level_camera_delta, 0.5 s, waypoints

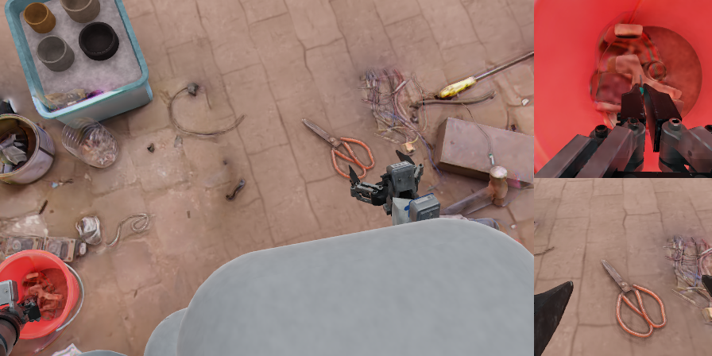R 215 957 249, -24 58 78, 95 -1 30, 101. L -513 1098 -34, -13 94 31, 96 4 27, 5. Camera 1189, 0 98 21, 100 0 0

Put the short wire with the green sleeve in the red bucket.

L499517500500500500495
